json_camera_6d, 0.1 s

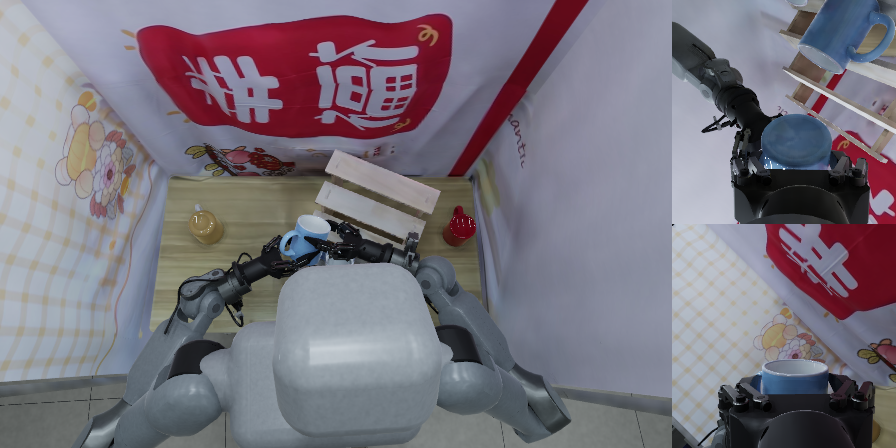R -57 12 1013, -94 -35 3, 20 -44 87, 88. L -59 44 1036, 89 -43 13, -37 -55 74, 78. Camera 1331, 0 -30 -96
{"right": {"position": [-0.057, 0.012, 1.013], "rotation": [0.295, -0.824, -0.484, 0.196, -0.444, 0.875], "gripper": 0.088}, "left": {"position": [-0.059, 0.044, 1.036], "rotation": [0.253, 0.710, 0.657, -0.374, -0.554, 0.744], "gripper": 0.078}}

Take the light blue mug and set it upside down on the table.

{"right": {"position": [-0.055, 0.013, 1.017], "rotation": [0.293, -0.827, -0.480, 0.201, -0.437, 0.877], "gripper": 0.089}, "left": {"position": [-0.061, 0.046, 1.034], "rotation": [0.262, 0.704, 0.661, -0.371, -0.558, 0.742], "gripper": 0.064}}
